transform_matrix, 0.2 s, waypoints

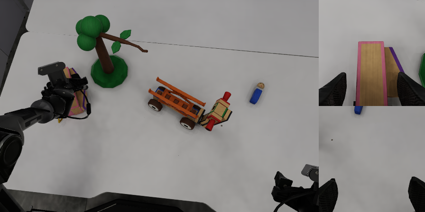R 197 -326 259, 59 -5 -80, -9 -100 -1, 75. L 448 351 64, 62 34 -71, 48 -88 0, 55. Camera 108 -23 870, 34 5 -94, 15 -99 0
right matrix: 0.802 -0.088 0.591 0.197 -0.074 -0.996 -0.048 -0.326 0.593 -0.005 -0.805 0.259; gripper: 0.075
left matrix: 0.624 0.480 0.617 0.448 0.340 -0.878 0.338 0.351 0.703 -0.001 -0.711 0.064; gripper: 0.055

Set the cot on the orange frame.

right matrix: 0.802 -0.089 0.591 0.197 -0.075 -0.996 -0.048 -0.326 0.593 -0.006 -0.805 0.259; gripper: 0.076
left matrix: 0.624 0.470 0.624 0.451 0.337 -0.883 0.327 0.350 0.705 0.006 -0.710 0.065
